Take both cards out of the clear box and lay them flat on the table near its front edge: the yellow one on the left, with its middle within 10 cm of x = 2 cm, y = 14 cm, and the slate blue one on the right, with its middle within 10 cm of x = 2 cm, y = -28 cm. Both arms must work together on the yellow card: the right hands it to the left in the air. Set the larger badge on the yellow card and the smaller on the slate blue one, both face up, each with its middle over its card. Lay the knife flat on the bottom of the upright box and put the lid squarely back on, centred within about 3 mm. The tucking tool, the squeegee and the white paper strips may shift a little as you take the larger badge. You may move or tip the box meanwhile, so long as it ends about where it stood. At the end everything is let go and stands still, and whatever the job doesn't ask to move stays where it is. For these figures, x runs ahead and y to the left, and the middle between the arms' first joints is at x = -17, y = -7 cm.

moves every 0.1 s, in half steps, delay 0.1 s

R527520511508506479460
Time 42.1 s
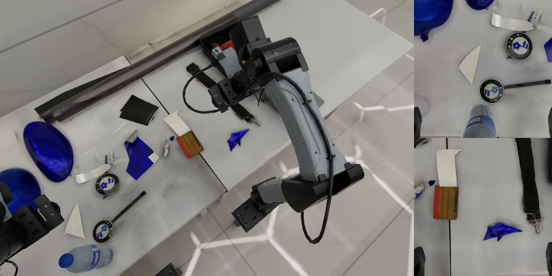C564 R514627346474589536581501558098 L401627264472589536580500560098

R556538525515510457460
R586558537523516432460
R605560545532518418481
R616556554539518409490
R623550559543520404500
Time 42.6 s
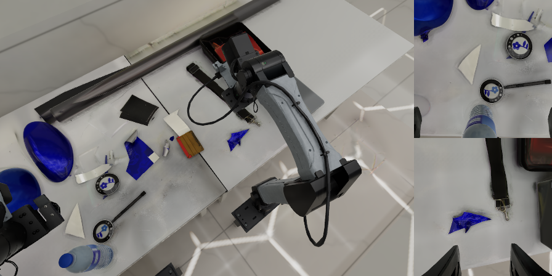C564 R525640349505591541581472552041 L401627264472589536580500560098

R624540565547520403500
R623534568549520402500
R613522566547518407500
R605510563548518413500
R590498559545516426500
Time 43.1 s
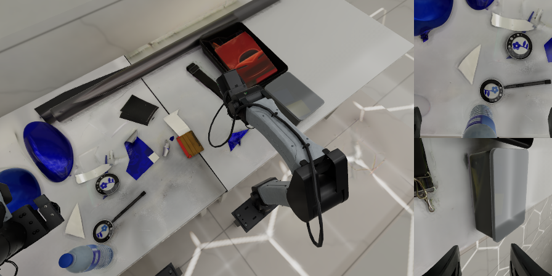C564 R546658357555565553553424538041 L401627264472589536580500560098

R576496553541516436500
R561494549533512449500
R552494544530512457500
R548504541527510467500
R546514540523508474500
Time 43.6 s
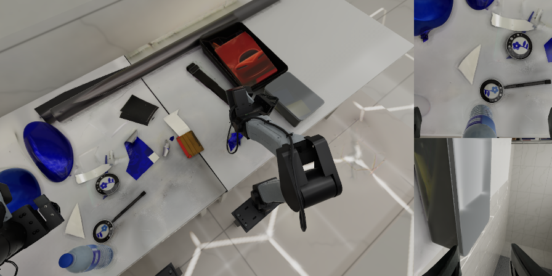C564 R560666364575534557524406524041 L401627264472589536580500560098

R539516537519506484500
R531512534517504490500
R516494525518502496500
R506488517514500498500
R500484509511498499500
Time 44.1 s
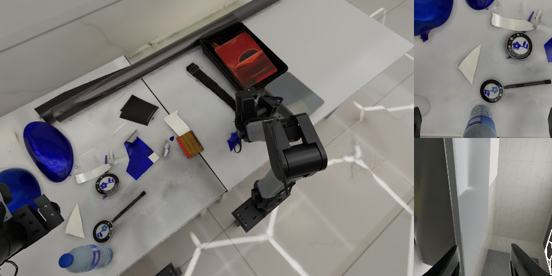C564 R566673369579524556517403518041 L401627264472589536580500560098

R500490504506500499500
R501496502
hold
hold
hold
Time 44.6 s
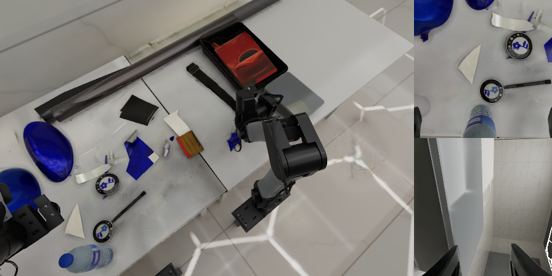C564 R566671370579522558516402515041 L401627264472589536580500560098

hold
hold
hold
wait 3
R503516496499500498512
R505530496499500498512
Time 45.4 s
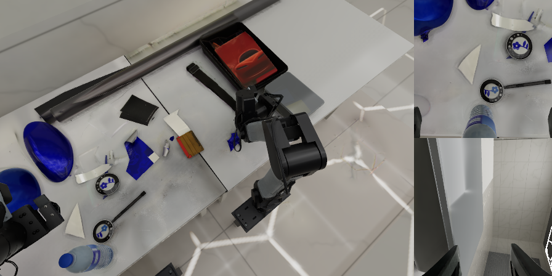C564 R566671370579522558516402515041 L401627264472589536580500560098

R506540499500500500507
R507536506
R509518515507500501500
R514506520508498503500
R519494526508496503500
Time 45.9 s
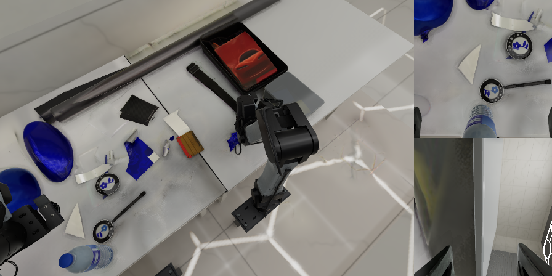C564 R569679369580522556515403518052 L401627264472589536580500560098

R521490530508496503500
R517490532505494502500
R512488534505494502500
R505484533505492502500
R500486529505492502500
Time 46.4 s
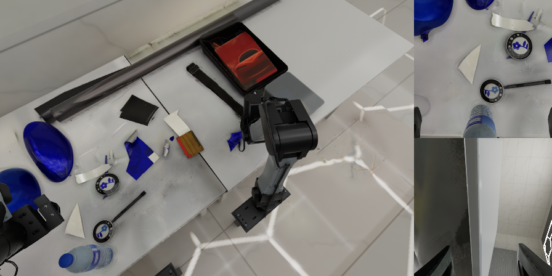C564 R574680371581522555515403517052 L401627264472589536580500560098

R496488524505492502500
R494490520505494502500
R493490519505494502500
R493492519505496502500
R495492518505496502500
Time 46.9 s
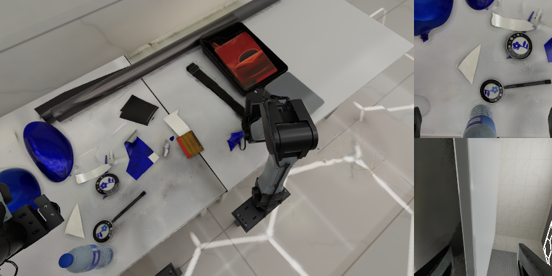C564 R574679373580522556515403517052 L401627264472589536580500560098

R496492515504496503500
R495494509
R498496505
R499496503
hold
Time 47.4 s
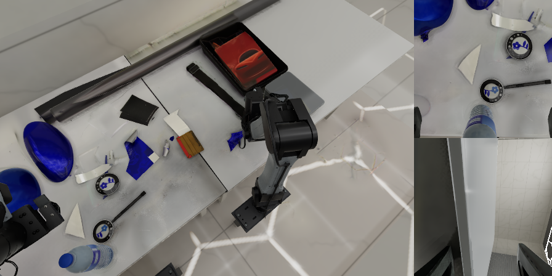C564 R574679375579522558516402515052 L401627264472589536580500560098

hold
hold
hold
hold
hold
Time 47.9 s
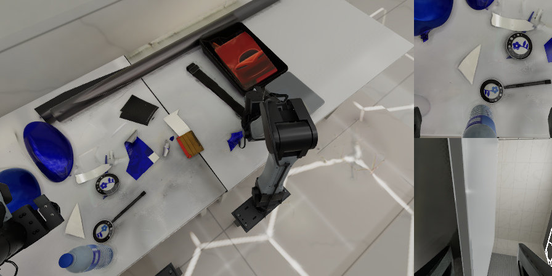C564 R574679375579522558516403516052 L401627264472589536580500560098

R501496497
R501496497
hold
hold
hold
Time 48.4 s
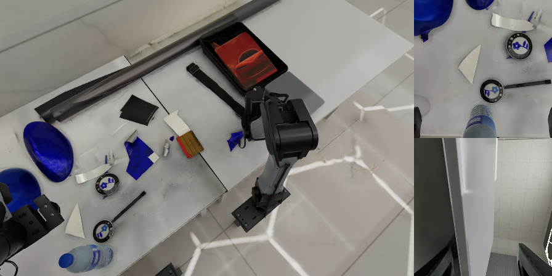C564 R574678375579522558516402515052 L401627264472589536580500560098

hold
R501502497500500500460
R501502497500500500460
R499502498500500500466
R499502498500500500487
R499502498500500500493
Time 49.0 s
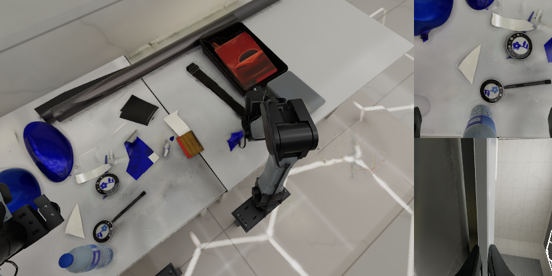C564 R574678375579522558516402515008 L401627264472589536580500560098

R499502498499500498494
R499502498499500498494
hold
hold
R501502497
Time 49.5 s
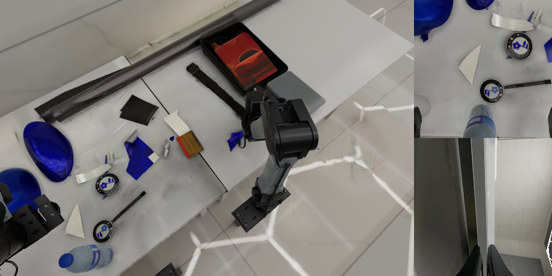C564 R574678375579522558517402514007 L401627264472589536580500560098

R503502496
R506502493
R508502489
R511502486
R513500485
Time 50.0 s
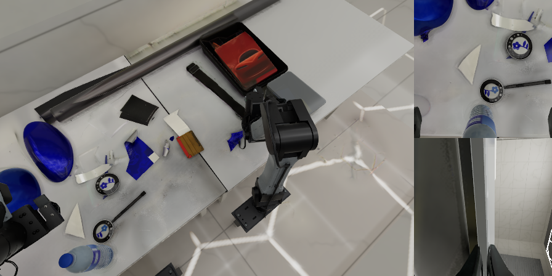C564 R574678374578521558516402513008 L401627264472589536580500560098

R511492486
R510486489
R508478494
R507472497
R505476497
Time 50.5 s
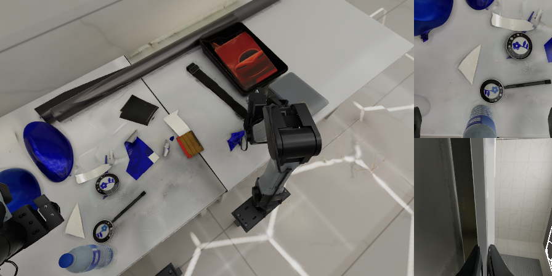C564 R575676372579521558516402514008 L401627264472589536580500560098

R505480497
R503488501
R504492503
R502494504
R502492504
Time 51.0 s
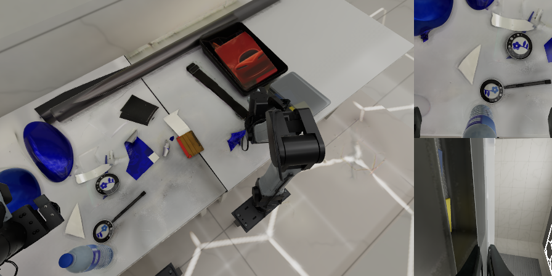C564 R576674371579522558516402515008 L401627264472589536580500560098

R502492504
R502492504
R501492506
R501492506
R499492507
R498492505
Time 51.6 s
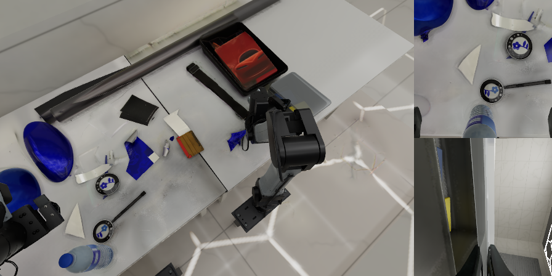C564 R576674371579522557516403516008 L401627264472589536580500560098

R499494503
hold
hold
hold
R507454492
R516408482
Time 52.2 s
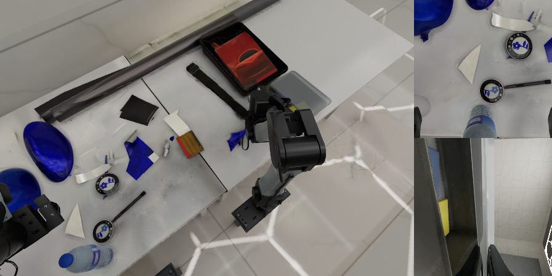C564 R576673371579522558516402515008 L401627264472589536580500560098

R547390482502488499494
R572406488497474499494
R589472502486460498494
R584516522481446498494
R572530541486434498494
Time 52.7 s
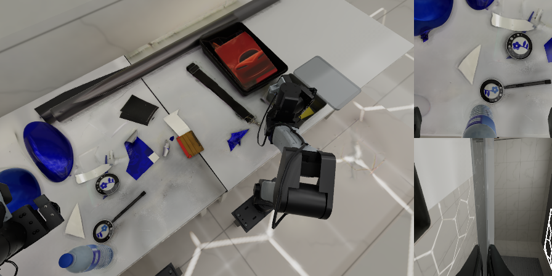C564 R593652366577518562515402509008 L401627264472589536580500560098

R564528552493426499494
R563516559499422498494
R567498563507418497494
R576488563511412495494
R584490560510408493494
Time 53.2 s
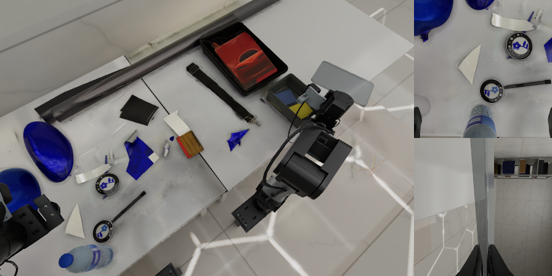C564 R616659369554525581515403520008 L401627264472589536580500560098

R591506557508406494494
R592528554507402497494
R571582548503414501494
R550630540501426506494
R513670532496446511494
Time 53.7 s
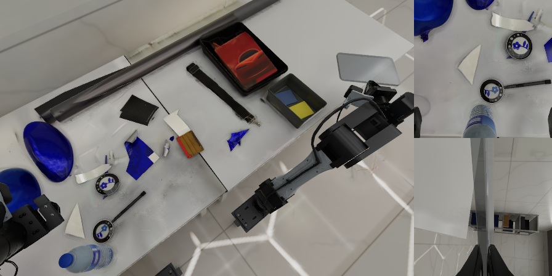C564 R647660378515516597499401517008 L401627264472589536580500560098

R494684529496464511494
R482662517498478510494
R483632510502486504494
R485588509504488498494
R486558509505490497494
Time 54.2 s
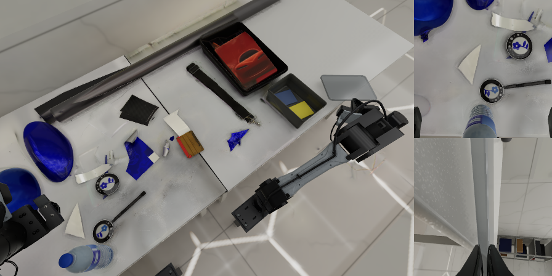C564 R649690381499520598503402520007 L401627264472589536580500560098

R486542509504492498494
R483544506503492501494
R482542504502492504494
R480542505500492504494
R479536503499492507540
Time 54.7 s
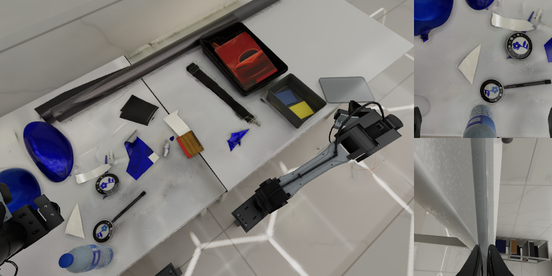C564 R650694382499517598499402517008 L401627264472589536580500560098

R482532504499494507540
R482532504499494507536
R481534502497494508509
R481532502497494508505
R484526503497496508500
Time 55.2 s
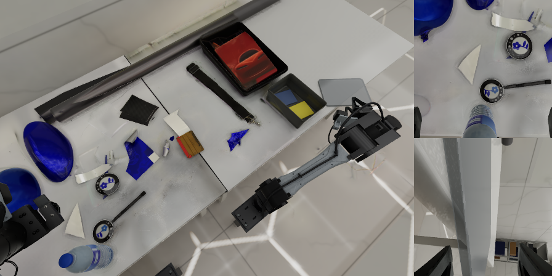C564 R649695382497517599499401517054 L401627264472589536580500560098

R490516502498498505500
R494508501
R499504498
R499504498
R499504498
R499504498
R499504498
R499504498
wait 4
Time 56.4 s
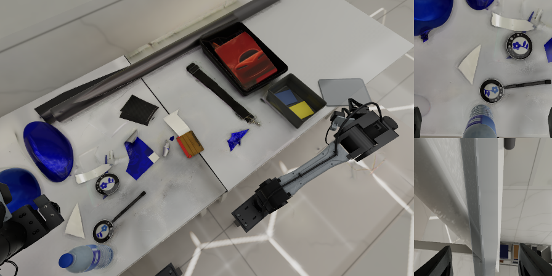C564 R647698382495517598501402517054 L401627264472589536580500560098

hold
hold
R502496477
R503492454
R504444452
R511386457504498494500
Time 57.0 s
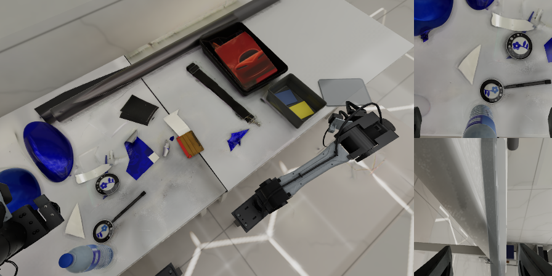C564 R646701379495519598506402520054 L401627264472589536580500560098

R514314478507498486500
R510272498508496483500
R486290504503514496460
R469328504498532514460
R449390504493556532464
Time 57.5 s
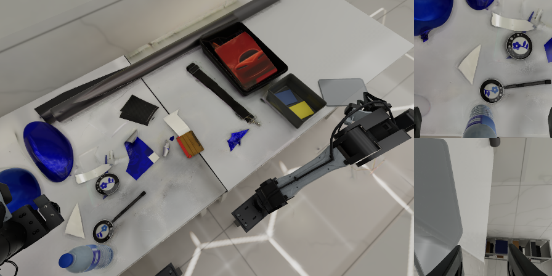C564 R647672375499518598505402518026 L401627264472589536580500560098

R443432507490572545485
R450460502491586546500
R464464495493596545500
R473466486492602544500
R475468481494604543500
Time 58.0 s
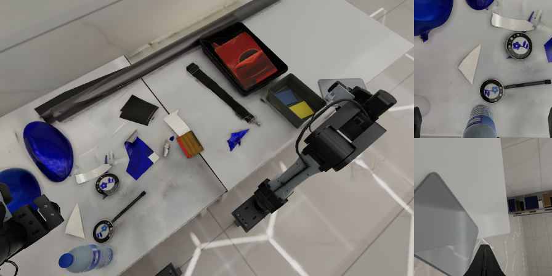C564 R629665378529533590540411520000 L401627264472589536580500560098

R474476473492606544500
R470486465491608546500
R467492458489608547500
R467482458490610545500
R464472457491608542500
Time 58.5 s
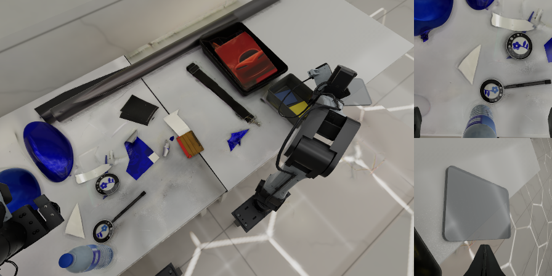C564 R616667380557557560571429500000 L401627264472589536580500560098

R461478454491606542500
R456500450487602544500
R449516444481598544500
R441516441481596544500
R436506444481594544500
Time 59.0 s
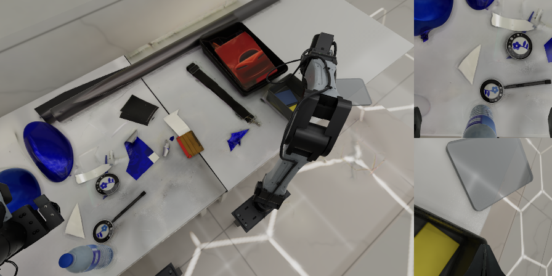C564 R606664380560577521577450461000 L401627264472589536580500560098

R429508443481594544500
R423514444479594545500
R436530444483570535500
R455538446484546523500
R474522455487526510500
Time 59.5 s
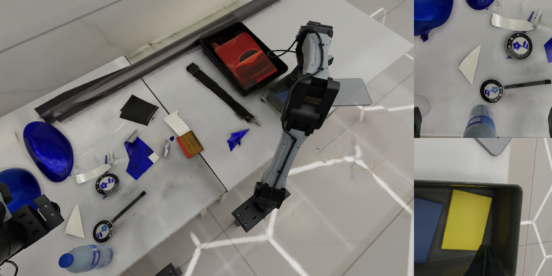C564 R596668379542590491561464430000 L401627264472589536580500560098

R489504476495514503500
R497496488497506499500
R500494491
R500494491
R500494491
